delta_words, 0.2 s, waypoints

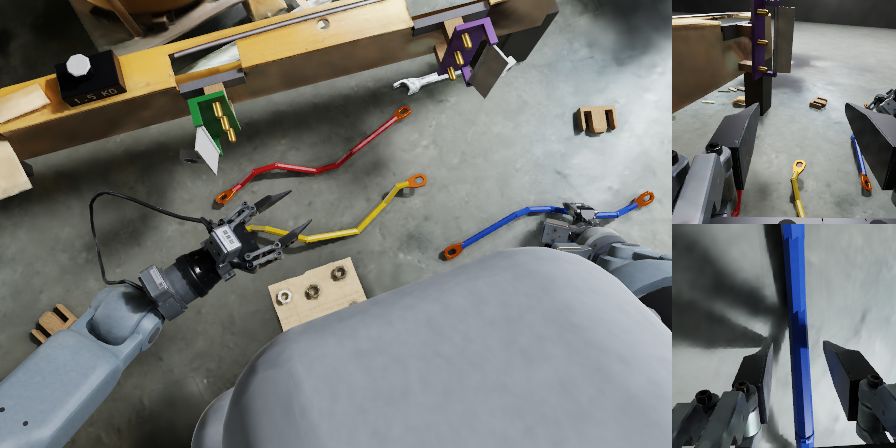R 456 1182 232, 3 86 51, 3 -51 86, 35. L -61 896 182, 82 7 57, 57 -6 -82, 55. Camera 1206, 0 98 17, 100 0 0

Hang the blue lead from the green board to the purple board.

R down 1 tipaway 0 close 35 L right 0 tipaway 0 open 1
